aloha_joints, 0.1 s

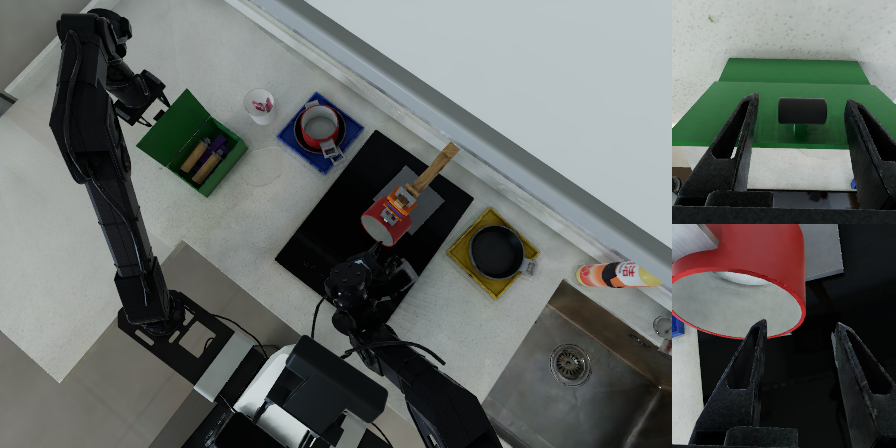R joints 61 116 -65 -20 -55 55, 344 -1 137, 79 2 -61, -25 -90 -36, 39. L joints 45 121 -120 75 -14 -45, 318 576 156, 1 -2 -100, 100 -3 1, 49. Camera 235 47 900, 14 9 -99, 56 -83 0
[0.781, 2.113, -2.087, 1.313, -0.236, -0.791, 0.49, 1.068, 2.033, -1.134, -0.344, -0.957, 0.967, 0.39]

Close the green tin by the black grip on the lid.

[0.777, 2.099, -2.034, 1.268, -0.235, -0.795, 0.49, 1.068, 2.033, -1.134, -0.344, -0.957, 0.967, 0.40]
